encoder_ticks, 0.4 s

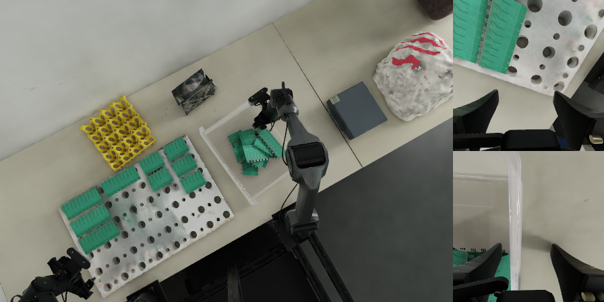R joints -18 124 -81 7 56 -32, 371 -406 19, -4 9 -100, 15 -98 -9, 72. L joints 29 84 -49 0 61 97, 203 407 128, -1 0 -100, -93 -38 1, 82. Camera 194 -121 1111, 13 -8 -99, -48 -88 0
1838,3458,1123,2123,2680,1690,72,2381,2999,1494,2047,2742,3152,82

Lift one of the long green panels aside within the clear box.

1834,3441,1137,2128,2676,1682,73,2381,2999,1494,2047,2742,3152,82
